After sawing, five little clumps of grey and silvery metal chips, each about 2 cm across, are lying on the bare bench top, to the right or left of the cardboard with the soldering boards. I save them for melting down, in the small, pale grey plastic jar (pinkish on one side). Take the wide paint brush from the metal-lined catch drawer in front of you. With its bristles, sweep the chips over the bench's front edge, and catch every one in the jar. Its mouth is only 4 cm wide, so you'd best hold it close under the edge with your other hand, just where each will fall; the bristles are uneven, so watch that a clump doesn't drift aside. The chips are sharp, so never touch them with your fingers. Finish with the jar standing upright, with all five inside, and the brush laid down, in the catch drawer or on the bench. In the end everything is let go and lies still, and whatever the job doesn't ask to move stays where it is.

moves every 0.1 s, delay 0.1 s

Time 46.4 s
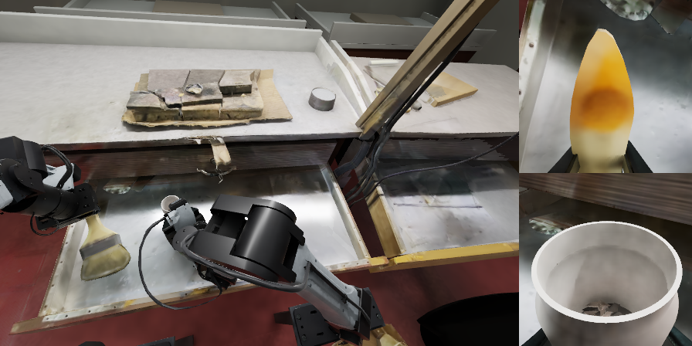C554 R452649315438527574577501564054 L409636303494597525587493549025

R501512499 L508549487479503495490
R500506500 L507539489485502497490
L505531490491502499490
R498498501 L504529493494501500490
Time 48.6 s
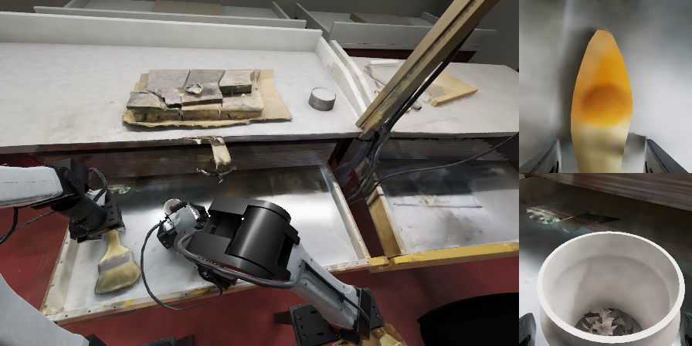C554 R453652315438528573576499565093 L411659299501600500588499547054

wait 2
R501502500
R501502500
R507494492 L500486500
R514486484 L500473500
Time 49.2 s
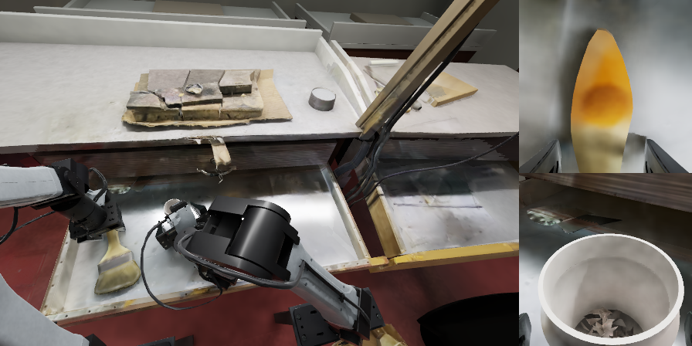C554 R453652315438528573576499565097 L411659299502600499588499547054

R520477478 L497455505
R519462475 L492438516507500504500
R515452477502501505500 L488434523511500505500
R515452480501502504500 L488438522511500505500
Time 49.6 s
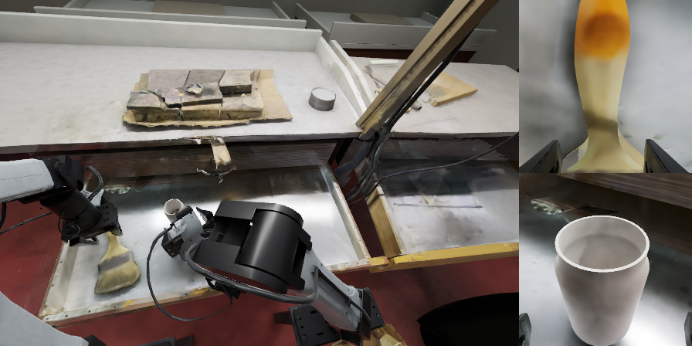C554 R459648308438530572575497566097 L414649294506599491588499547054

R512452488500502502500 L491458517508500504500
R507449494500502503500 L492473515508500504500
R504460498501502505500 L493481513507500503500
R503476498501502504500 L494483512506500503500
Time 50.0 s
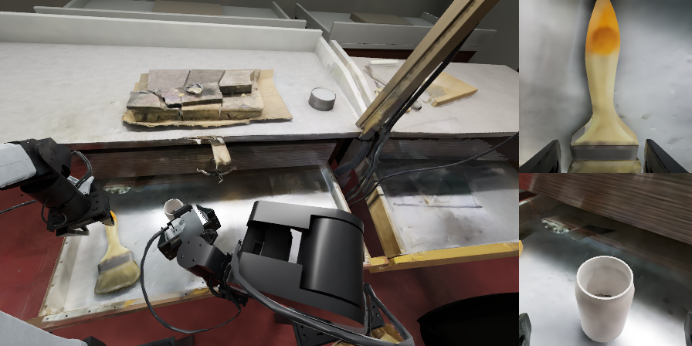C554 R461635305438530573576497565097 L413641296504600494588499547054

R505493497 L494483512506500503500
R505496496 L493483513507500503500
R505495496 L495485511506500503500
R504495496 L496489507504500502500
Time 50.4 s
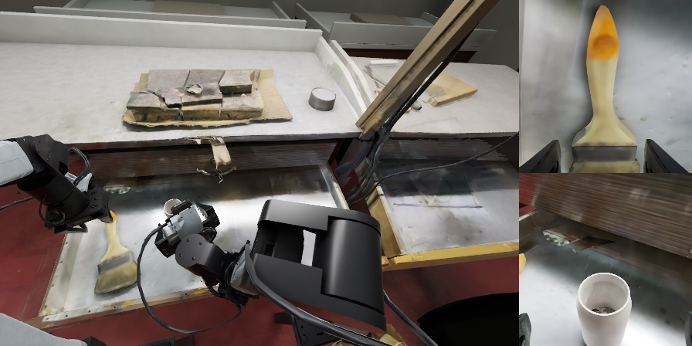C554 R461632305439528574576498564097 L412638298503600497588499547054

R503494498 L498495504
R502494499
R501497499
hold
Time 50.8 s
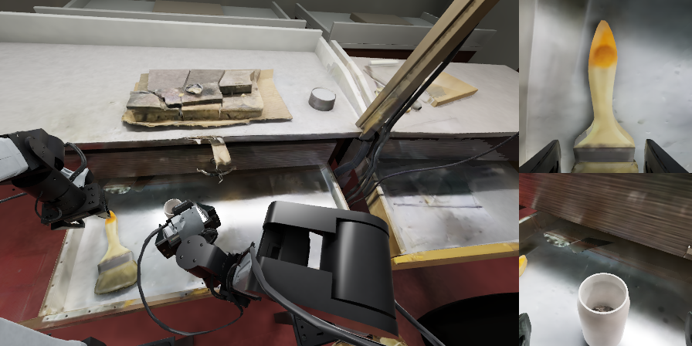C554 R462631305439528574577498564097 L411636299501600499588499547054

hold
hold
hold
hold
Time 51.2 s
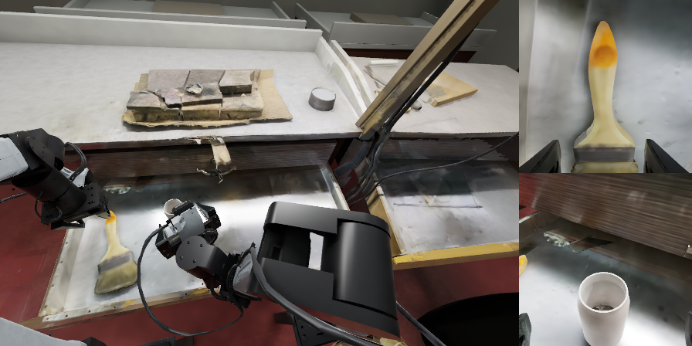C554 R462631305439528574577498564097 L411636300501600499588499547054

hold
hold
hold
hold
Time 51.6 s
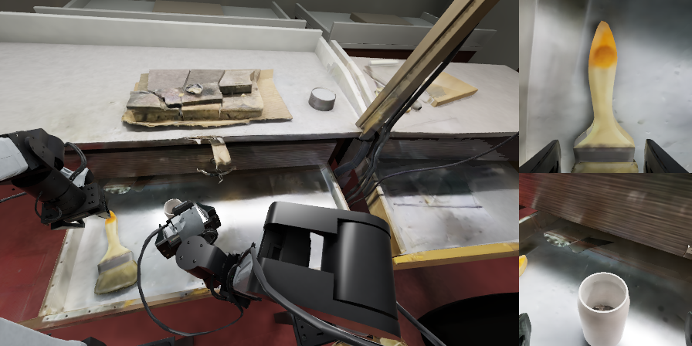C554 R462631305439528574577498564097 L411636300501600499588499547054

hold
hold
hold
hold
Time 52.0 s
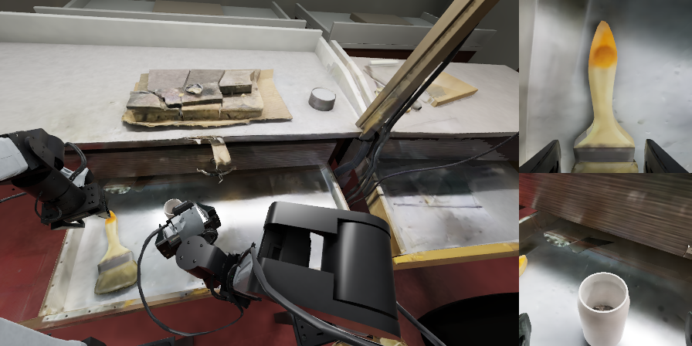C554 R462631305439528574577498564097 L411636300501600499588499547054

done
